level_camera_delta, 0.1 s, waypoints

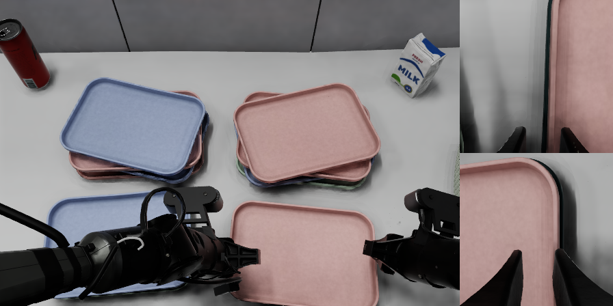R 223 663 208, -30 86 42, 93 37 -9, 18. L -22 674 197, 23 95 22, 97 -22 -6, 18. Camera 724, -1 87 50, 100 1 0

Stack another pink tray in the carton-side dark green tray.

R502479534499501501501 L510469531503504496501
